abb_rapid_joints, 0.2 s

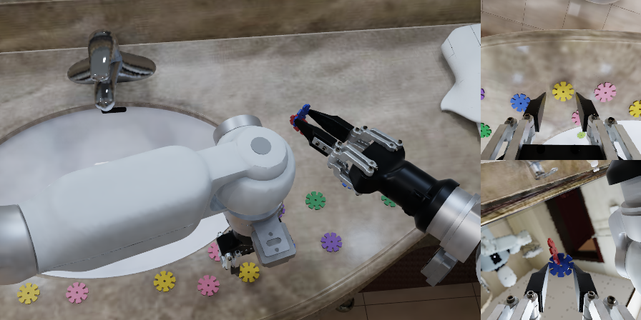R joints -15 18 -45 103 -90 -20 20, 553 -157 277, 71 71 1, -66 65 38, 31. L joints -14 -83 68 -72 16 -9 76, 473 -82 22, 0 -1 -100, -27 96 -1, 44. Camera 82 -33 963, 52 -4 -85, -8 -100 0
T_ROB_R: MoveAbsJ [-15.0,18.1,-44.7,103.4,-90.0,-19.7,20.0], vmax, fine, tool0;
T_ROB_R: g_MoveTo 31.1;
T_ROB_L: MoveAbsJ [-14.3,-82.8,67.7,-72.2,16.3,-8.9,76.1], vmax, fine, tool0;
T_ROB_L: g_MoveTo 44.3;

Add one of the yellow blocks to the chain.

T_ROB_R: g_MoveTo 17.3;
T_ROB_L: MoveAbsJ [-14.3,-82.8,68.0,-72.0,16.2,-9.0,76.2], vmax, fine, tool0;
T_ROB_L: g_MoveTo 44.1;
